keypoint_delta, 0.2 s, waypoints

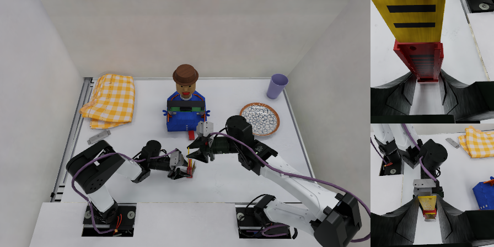R 2 694 315, -97 23 6, 6 0 100, 30. L -1 888 316, 96 26 -5, -6 1 -100, 40. Camera 935, -2 85 53, 100 2 0

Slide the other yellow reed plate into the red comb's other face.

R500500500502501530498501470 L498501501501499508500500488
